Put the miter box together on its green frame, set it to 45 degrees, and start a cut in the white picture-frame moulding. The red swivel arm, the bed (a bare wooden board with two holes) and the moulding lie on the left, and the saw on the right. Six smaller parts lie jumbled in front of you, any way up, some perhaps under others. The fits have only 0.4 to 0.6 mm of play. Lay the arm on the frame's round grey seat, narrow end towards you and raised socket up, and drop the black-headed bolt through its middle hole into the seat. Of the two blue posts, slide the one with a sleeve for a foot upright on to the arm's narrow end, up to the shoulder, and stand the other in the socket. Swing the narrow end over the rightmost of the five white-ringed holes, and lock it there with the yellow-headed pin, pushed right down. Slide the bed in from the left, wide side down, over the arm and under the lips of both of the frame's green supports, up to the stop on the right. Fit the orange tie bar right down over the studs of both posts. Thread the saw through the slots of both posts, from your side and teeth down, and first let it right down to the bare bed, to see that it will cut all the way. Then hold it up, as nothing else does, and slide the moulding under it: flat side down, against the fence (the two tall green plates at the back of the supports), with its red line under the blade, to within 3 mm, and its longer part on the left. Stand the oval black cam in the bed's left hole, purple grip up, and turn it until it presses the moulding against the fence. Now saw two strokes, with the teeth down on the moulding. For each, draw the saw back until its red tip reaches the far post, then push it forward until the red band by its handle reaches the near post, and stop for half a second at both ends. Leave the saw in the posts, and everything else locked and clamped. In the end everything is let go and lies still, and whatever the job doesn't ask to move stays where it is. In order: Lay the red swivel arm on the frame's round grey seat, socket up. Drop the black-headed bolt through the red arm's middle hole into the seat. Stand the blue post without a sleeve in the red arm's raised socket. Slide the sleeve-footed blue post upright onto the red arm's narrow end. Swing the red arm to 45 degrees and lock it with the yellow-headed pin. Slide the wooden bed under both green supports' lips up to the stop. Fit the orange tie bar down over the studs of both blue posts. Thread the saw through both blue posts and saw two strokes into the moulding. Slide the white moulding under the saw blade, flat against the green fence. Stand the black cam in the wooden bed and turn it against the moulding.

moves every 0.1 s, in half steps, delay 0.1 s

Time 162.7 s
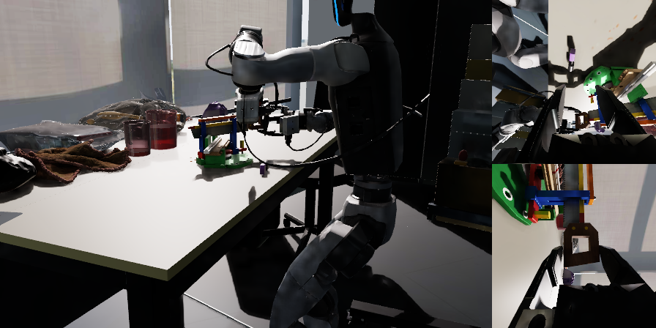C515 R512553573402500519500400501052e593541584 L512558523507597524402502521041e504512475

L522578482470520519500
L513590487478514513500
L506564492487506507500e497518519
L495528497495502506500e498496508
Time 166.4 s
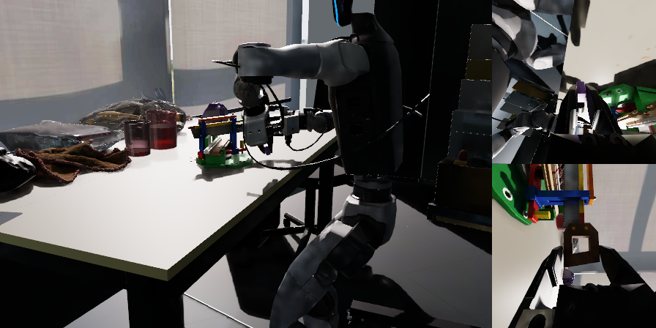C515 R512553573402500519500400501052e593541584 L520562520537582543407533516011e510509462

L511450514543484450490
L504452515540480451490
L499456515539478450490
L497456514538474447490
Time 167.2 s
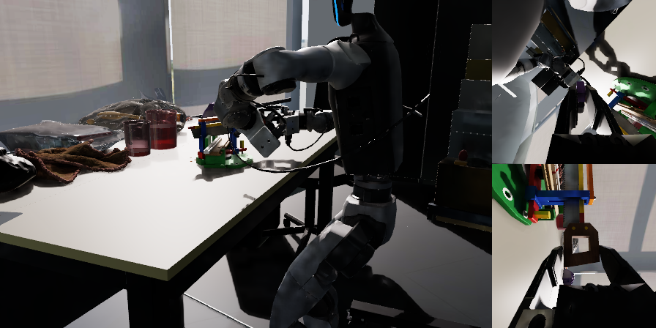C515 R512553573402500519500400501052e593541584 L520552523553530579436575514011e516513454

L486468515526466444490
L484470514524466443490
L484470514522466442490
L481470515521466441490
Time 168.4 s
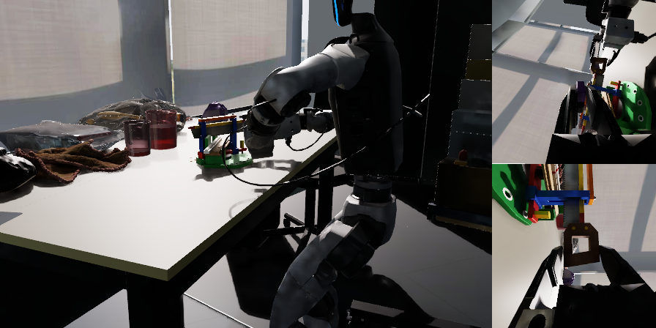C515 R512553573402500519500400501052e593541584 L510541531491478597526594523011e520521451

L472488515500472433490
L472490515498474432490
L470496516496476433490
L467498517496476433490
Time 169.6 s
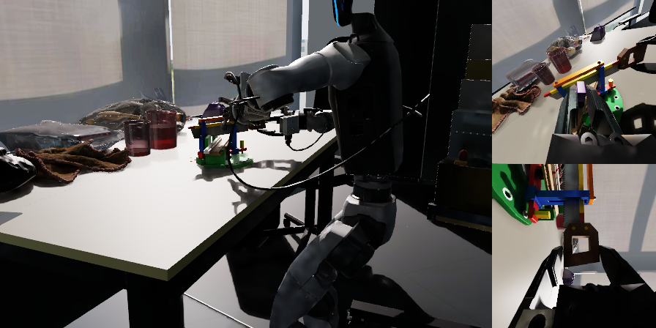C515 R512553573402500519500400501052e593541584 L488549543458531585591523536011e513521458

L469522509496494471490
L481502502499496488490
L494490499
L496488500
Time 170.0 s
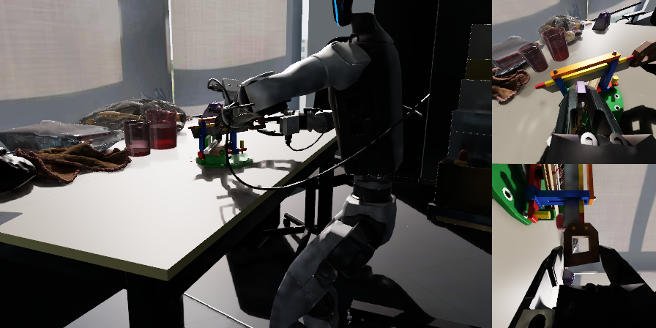C515 R512553573402500519500400501052e593541584 L485552544460537584592515537011e512522460

L495486502
L496486503
L497488501
L497492501
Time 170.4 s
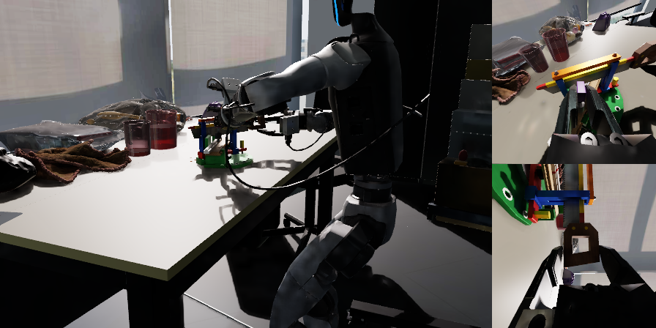C515 R512553573402500519500400501052e593541584 L485551544460536584591515537011e512522460

L500496500
hold
hold
L504506500501498503490
L505514498500496504490
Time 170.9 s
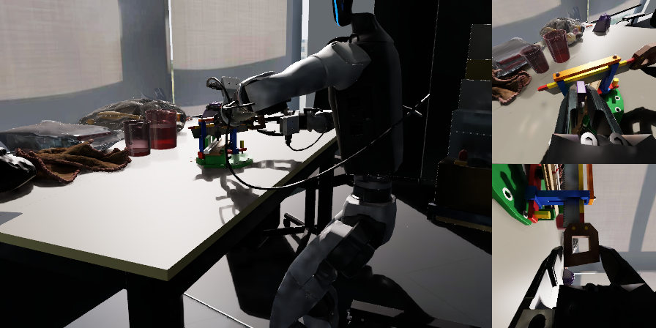C515 R512553573402500519500400501052e593541584 L485551544459536584591515538011e512522460

L505518498
L506518501
L505514503
L502514501
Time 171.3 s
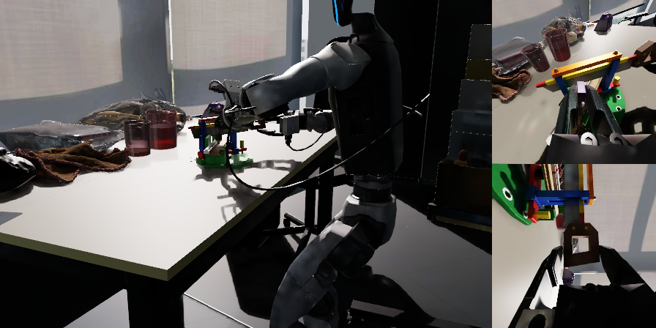C515 R512553573402500519500400501052e593541584 L486552544458535583591516539011e512524460

L501516498
L501518498
L504516502
L503512504
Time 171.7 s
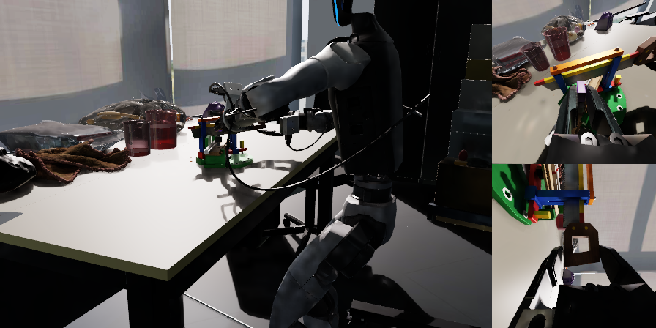C515 R512553573402500519500400501052e593541584 L485554544457535583590517539011e513525460

L504510506
L502510505
L502508505
L502508505
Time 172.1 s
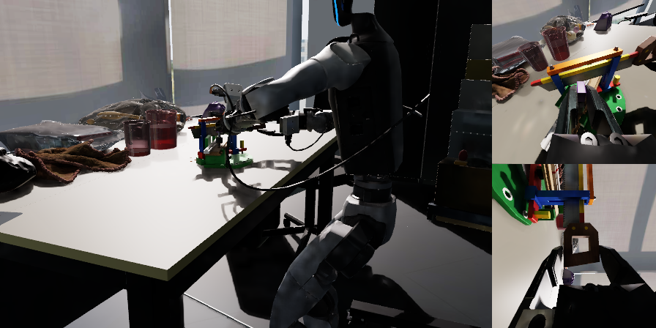C515 R512553573402500519500400501052e593541584 L486554545457535584590516539011e513526461

L501506498508500497490
L500506491517500497490
L499502488526502497490
L500502487526502497490
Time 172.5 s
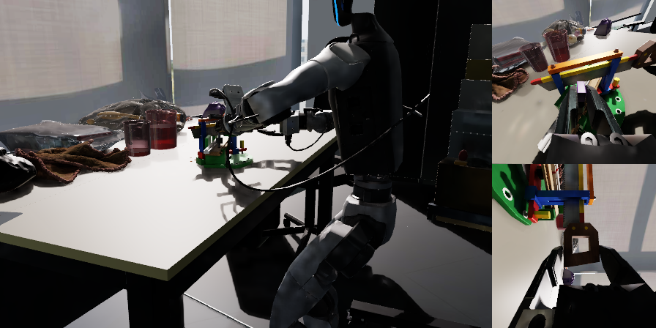C515 R512553573402500519500400501052e593541584 L486554543458525587591510541011e515528459

L500504487526502497490
L500506487526500497490
L498508490519500498490
L499510493509500500490
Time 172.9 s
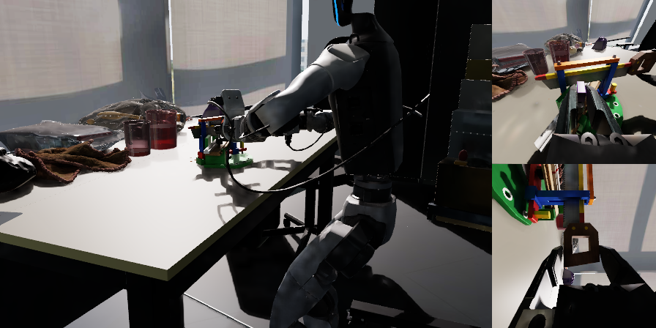C515 R512553573402500519500400501052e593541584 L485554542458513590591502542011e517532458

L502512496
L504512497
L504512497
L504512497
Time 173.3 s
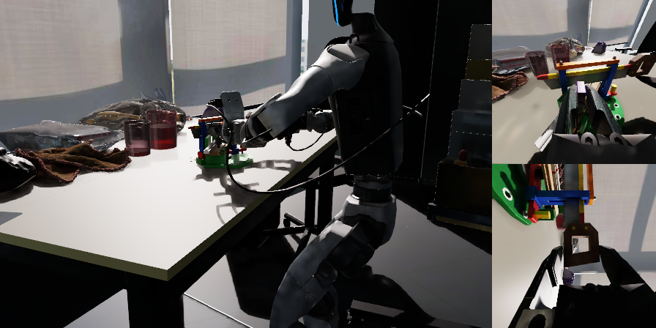C515 R512553573402500519500400501052e593541584 L485554542458511590591503542011e518533458

L504512497
L503512499
L503510499
L503510499
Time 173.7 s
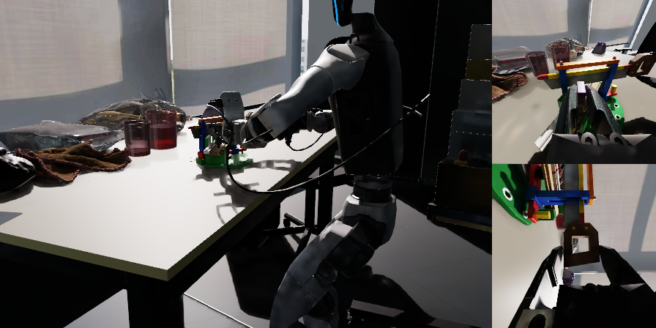C515 R512553573402500519500400501052e593541584 L485554541458511590591502542011e518533458

L503510499
L503510499
L503510499
L503508499
L503508499
L503508499
L503506499
L503506499
L503506499
L503506499
L503506499
L503506499
L503506499
L503506499
L503506499
L503500499
L503494499
L503488499
L503484499
L500482504486500502490
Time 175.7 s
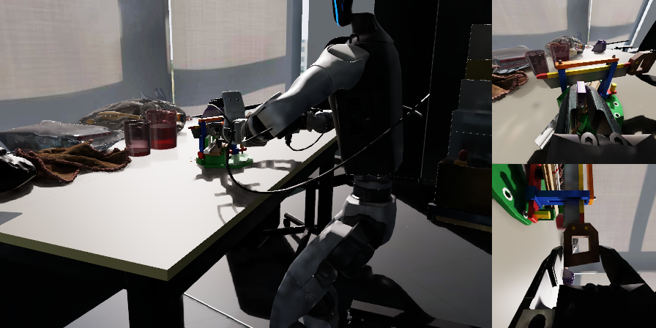C515 R512553573402500519500400501052e593541584 L485555541458516589590504542011e517531458

L503472513475502505490
L504476518468502506490
L504480520466500505490
L502488514479500505490
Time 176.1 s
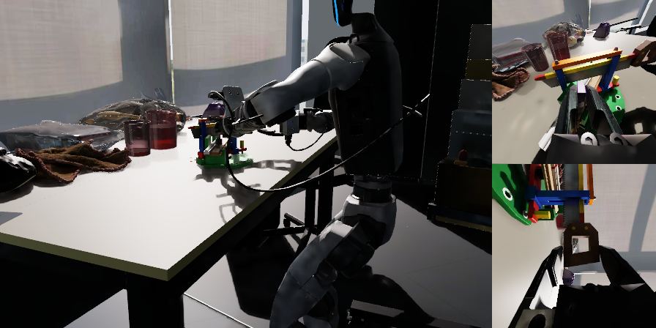C515 R512553573402500519500400501052e593541584 L486554543458533584591514539011e514526459

L499490506494500504490
L497486505
L499484506
L499484506
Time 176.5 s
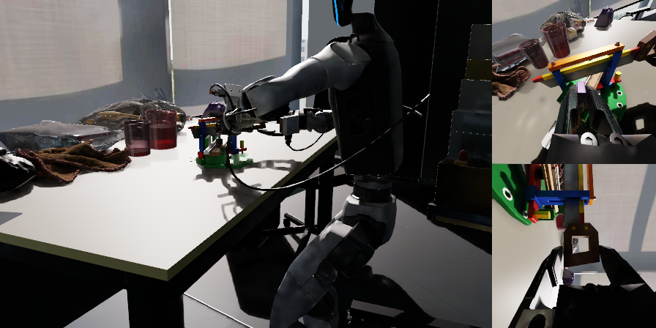C515 R512553573402500519500400501052e593541584 L486555543457537583591517539011e513524460

L499484506
L499484506
L499484506
L499484506
L497486505
L498488504
L498490504
L496492503
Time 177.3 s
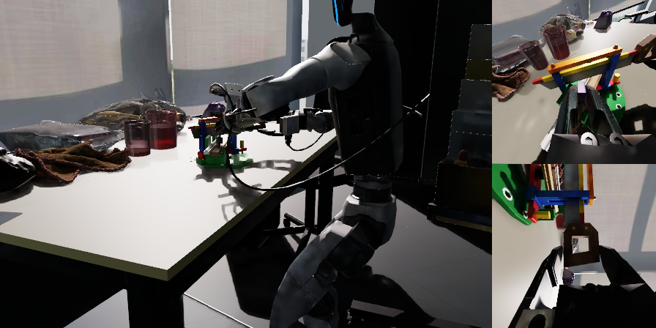C515 R512553573402500519500400501052e593541584 L486554543458536583591517539011e513524460

L497494501
L499496502
hold
hold
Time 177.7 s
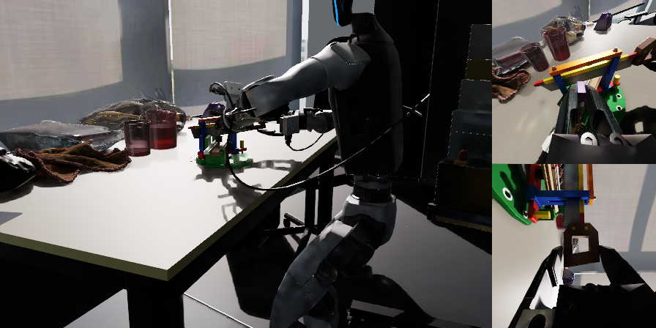C515 R512553573402500519500400501052e593541584 L486553544458535584591517539011e513524460

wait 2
L500504500
L500510500496500498490
L499512497
L497514496
L499514497
L500514500
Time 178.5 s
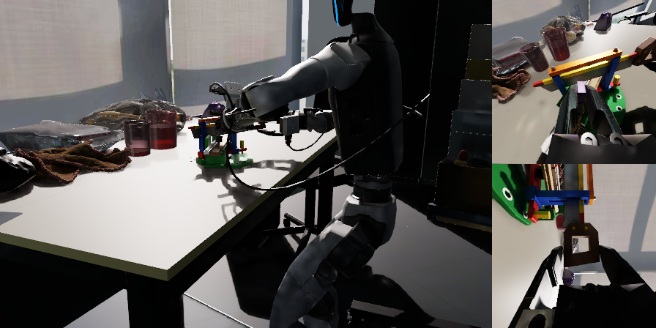C515 R512553573402500519500400501052e593541584 L486554544458535583591516539011e512525461

L502514501
L500512500
L498512499
L498510499
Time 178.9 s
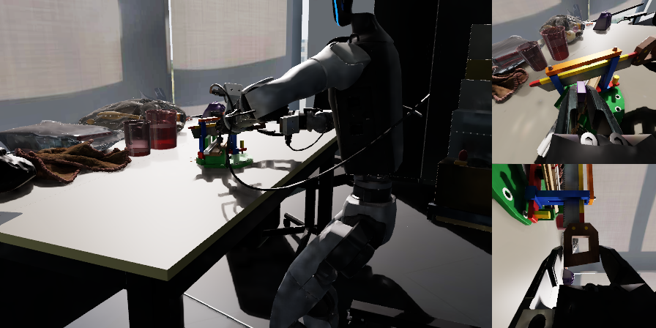C515 R512553573402500519500400501052e593541584 L486554545458536584591515539011e512525461

L498510499
L498508499
L499508497
L497508496
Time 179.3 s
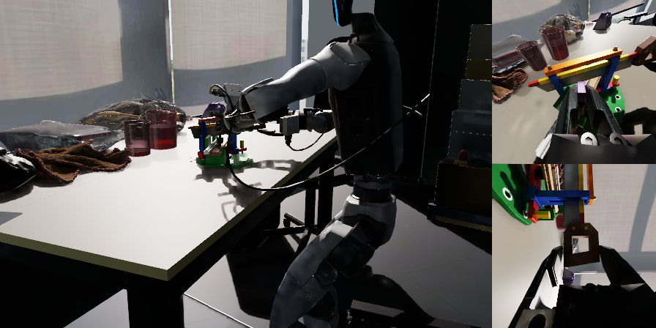C515 R512553573402500519500400501052e593541584 L486555545458536584591515539011e512525461

L497508496
L497508496
L499508497
L500508496
L499506497
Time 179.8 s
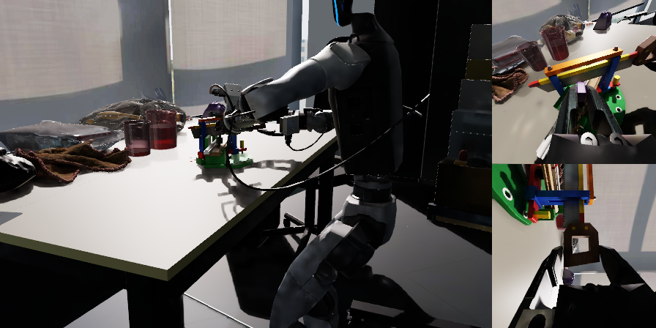C515 R512553573402500519500400501052e593541584 L486555545458536583591516539011e512525461

L499506497
L499506497
L501506498
L501506498
L501506498
L501504498
L501504498
L501504498
L501504498
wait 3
L501498498
L501494498
L499490497
L498486499
L497486492
L496488487504500502490
L496488487
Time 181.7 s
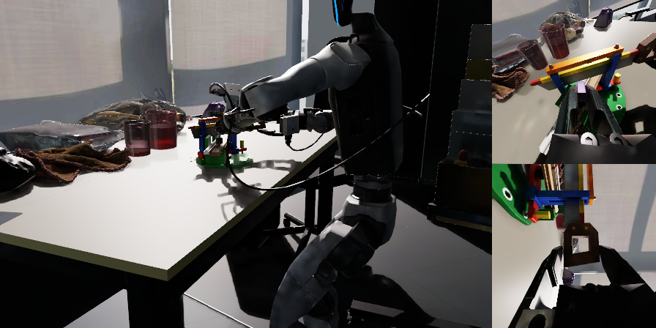C515 R512553573402500519500400501052e593541584 L486555543458538582591517539011e512524461

L496486491505500503490
L498486499
L499488502
L498488504
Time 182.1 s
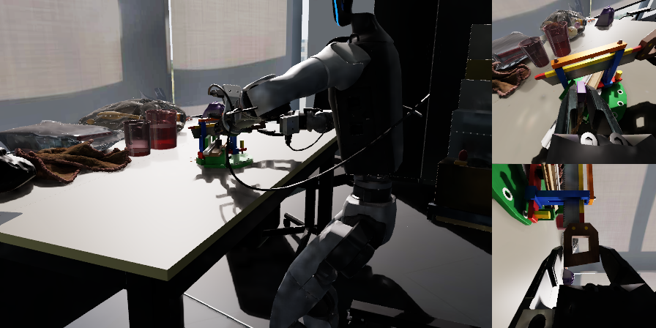C515 R512553573402500519500400501052e593541584 L485555542458538582591516539011e513524459

L500488504
L500488504
L498488504
L500488504
L500488504
L498490504
L500490504
L500490504
L498490504
L498492504
L501492503
L499494502
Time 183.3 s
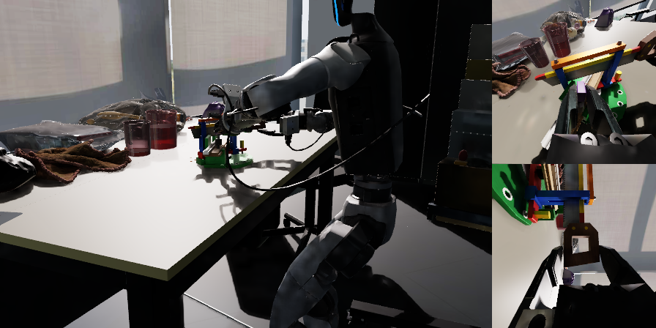C515 R512553573402500519500400501052e593541584 L485555542458537583591516539011e513524459

L499496502
hold
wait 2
L499498502501500503490
hold
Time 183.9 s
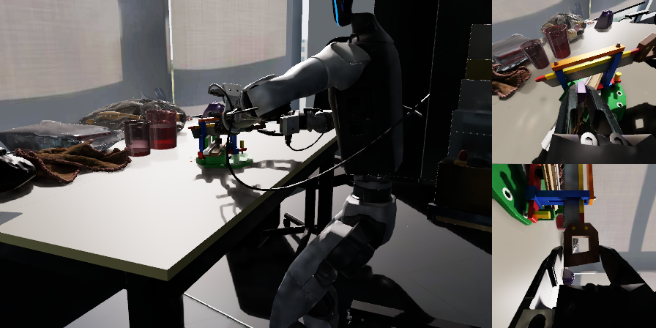C515 R512553573402500519500400501052e593541584 L485554542458536583591516539011e513524459

L499502502
L501506503
L501508503
L501508503
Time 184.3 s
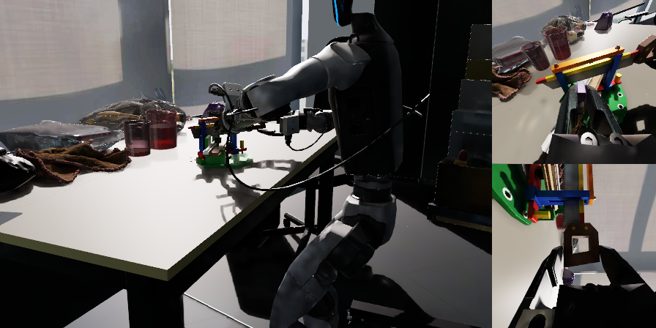C515 R512553573402500519500400501052e593541584 L485554543457535584590517539011e513524460

L501508503
L501510503
L500508504
L502508505
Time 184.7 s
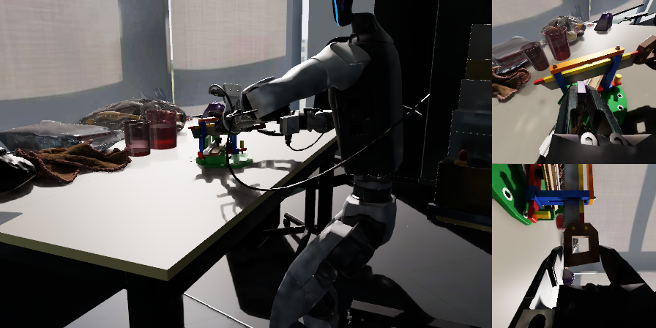C515 R512553573402500519500400501052e593541584 L485554544457534584590516539011e513525460

L502508505
L502508505
L501508503
L501508503
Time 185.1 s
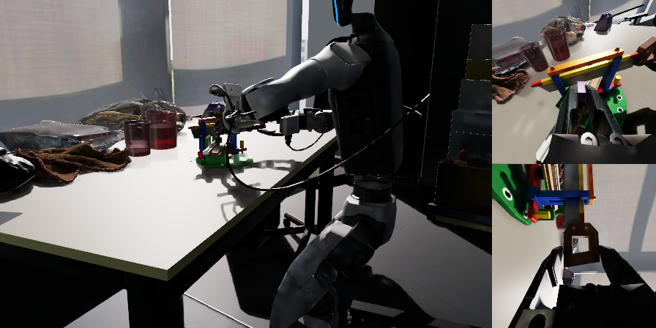C515 R512553573402500519500400501052e593541584 L485554545457534584590516539011e512526461

L500508500
L500506500
L501506498
L501506498
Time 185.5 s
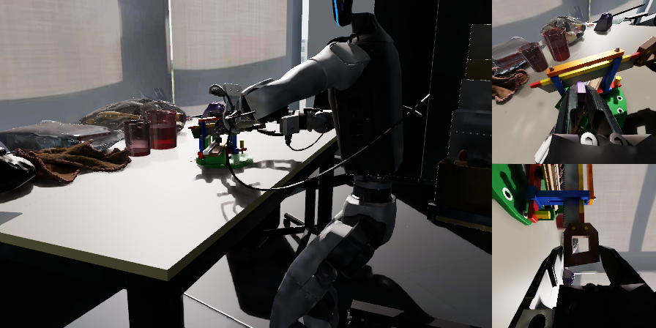C515 R512553573402500519500400501052e593541584 L485554545457535583590517539011e512526461

L501506498
L501504498
L501504498
L501504498
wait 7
L501494498
L501486498
L500482500
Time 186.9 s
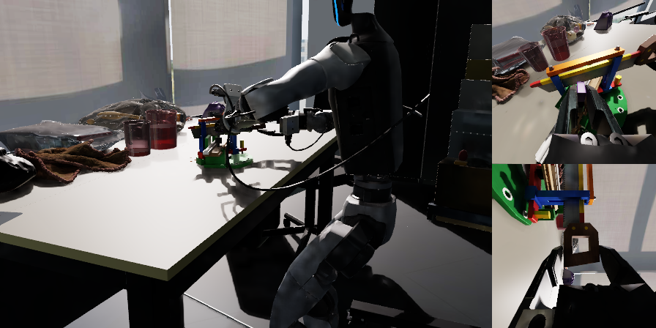C515 R512553573402500519500400501052e593541584 L485555545457536583590518539011e512525461

L501474503
L499472506
L497470505505500503490
L497474505505500503490
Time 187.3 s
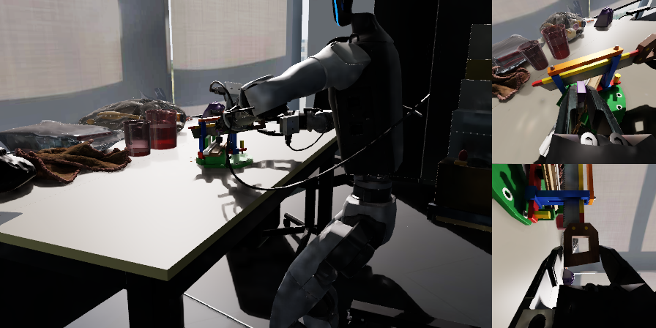C515 R512553573402500519500400501052e593541584 L486553544458538582591518539011e512524461

L497476505505500503490
L497478501507500504490
L496478494507500504490
L497478492507500504490
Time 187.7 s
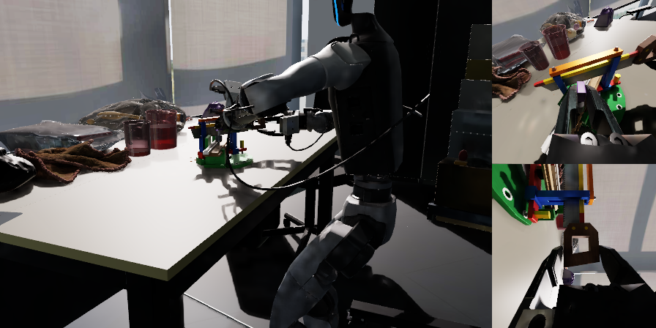C515 R512553573402500519500400501052e593541584 L485553543457538582590518539011e512523460

L499478493508502502490
L498482495508502502490
L497484496508502502490
L499486502507502504490
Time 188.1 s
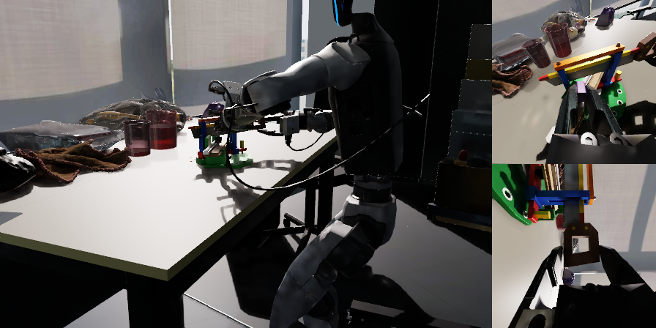C515 R512553573402500519500400501052e593541584 L486554541458538582591517539011e513522458

L496490504507500504490
L496494504507500504490
L496496504505500503490
L499494506
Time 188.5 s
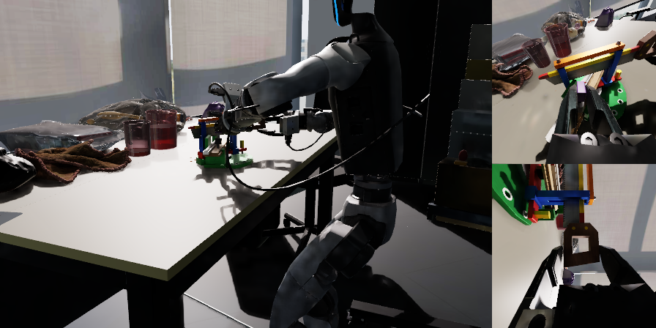C515 R512553573402500519500400501052e593541584 L485554540457537582590517539011e514523458

L499490506
L499488506
L499488506
L499488506
L499488506
L497490505
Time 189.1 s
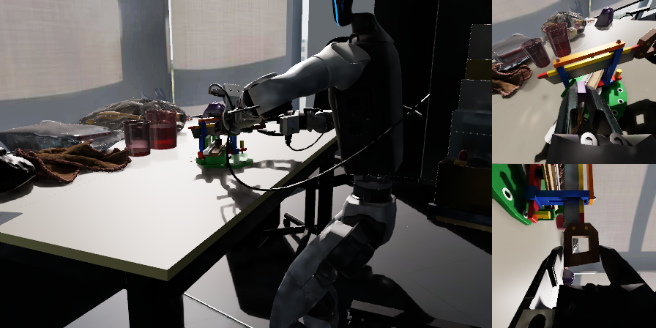C515 R512553573402500519500400501052e593541584 L485554541458537583591517539011e514523458

L498492504
L498492504
L499494502
L499496502
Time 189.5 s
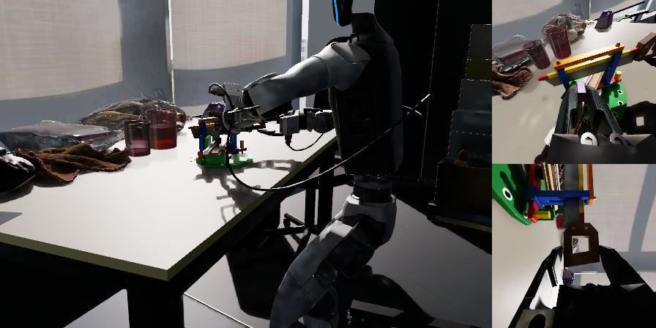C515 R512553573402500519500400501052e593541584 L485553541457536583590517539011e514523458

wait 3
L500504500
L500508500501500498490
L500508500
L501510498
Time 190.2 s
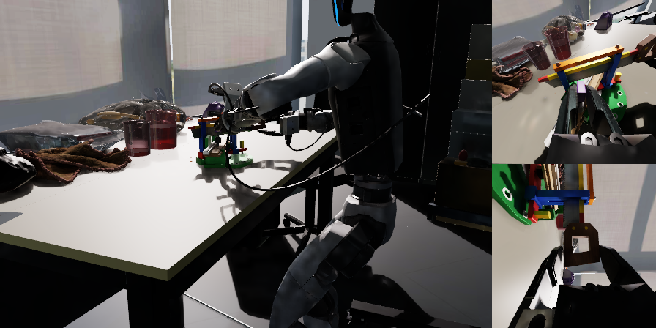C515 R512553573402500519500400501052e593541584 L485554541457535584591517539011e514524458

L501510498
L501510498
L500510500
L502510501
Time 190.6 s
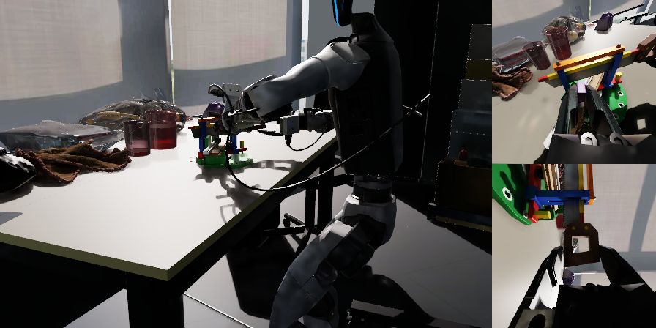C515 R512553573402500519500400501052e593541584 L485554542457534584590517539011e514524458

L503510499
L503508499
L502508496
L502508496
L499506497
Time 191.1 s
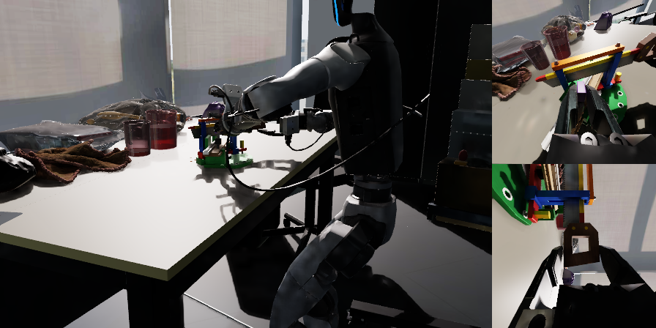C515 R512553573402500519500400501052e593541584 L485555542458535584591516539011e514524459

L499504497
L499504497
L501504498
L501504498
L501504498
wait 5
L501504498
L502506496
L502506496
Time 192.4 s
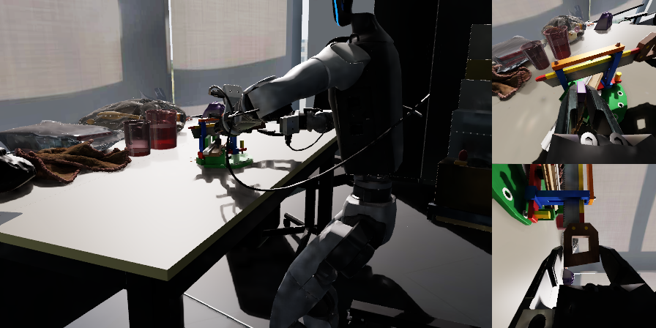C515 R512553573402500519500400501052e593541584 L485555542457534584591516539011e514525459

L502506496
L501504498
L498504499
hold
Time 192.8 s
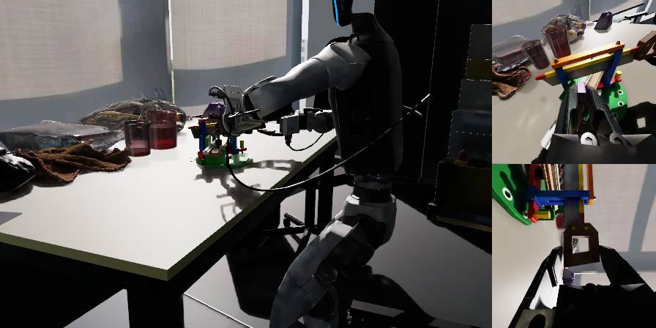C515 R512553573402500519500400501052e593541584 L485555541458535584591517539011e514525459

hold
L499502502
L499502502
hold
L500500504
L502498505
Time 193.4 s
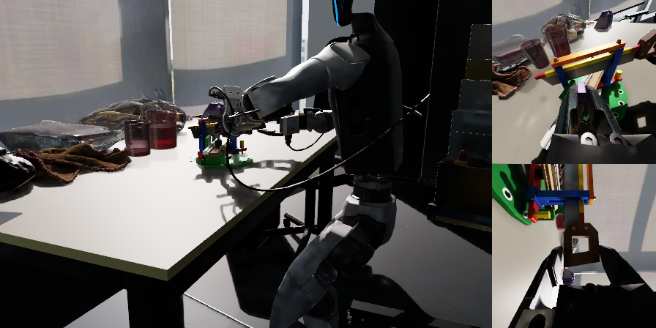C515 R512553573402500519500400501052e593541584 L485555541458535583591517539011e514525459

L502498505
L502500505
L500500504
hold
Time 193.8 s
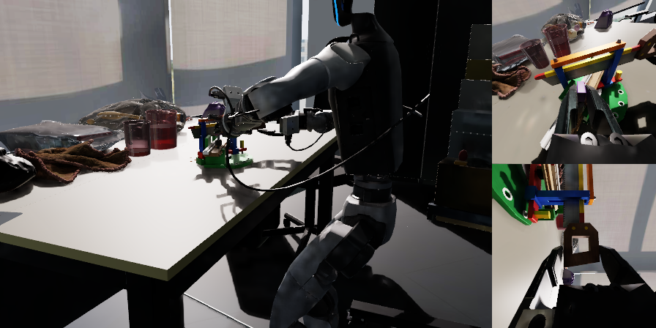C515 R512553573402500519500400501052e593541584 L485555542457535583590517539011e514525459

hold
L503498504
L503498504
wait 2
L501500503504500500490
L500498500509500500490
L500498500514500498490
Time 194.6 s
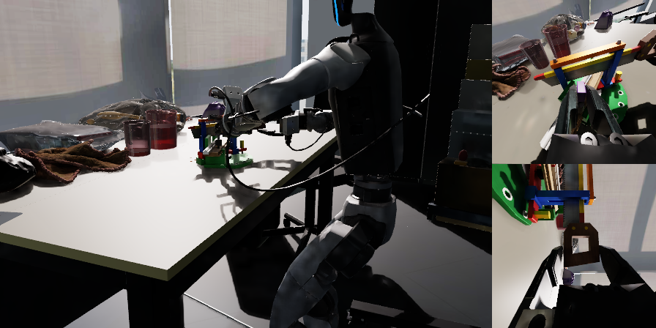C515 R512553573402500519500400501052e593541584 L485555542457533584590515540011e514526459

L501498498516500499490
L503498499517502497490
L503498499517502497490
L502498501517502497490
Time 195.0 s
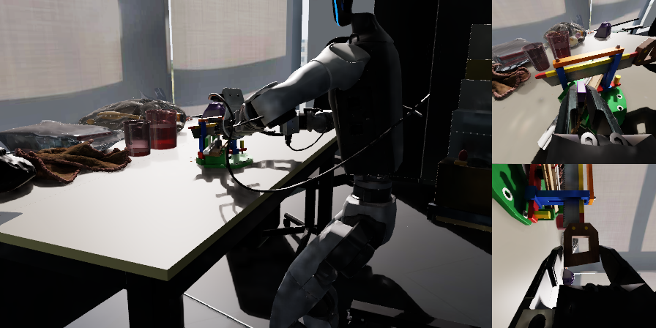C515 R512553573402500519500400501052e593541584 L485555542457524587590509542011e516528458

L501500498516502499490
L501500498516500499490
L499500497516500499490
L501502498514500498490
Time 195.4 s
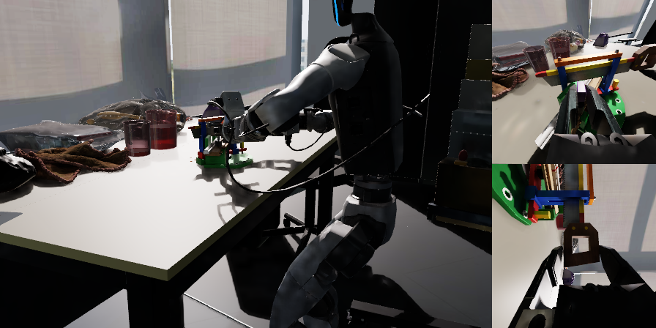C515 R512553573402500519500400501052e593541584 L485555541457516589590504543011e517532458

L501500498513502500490
L500500500509502500490
L502498501
hold
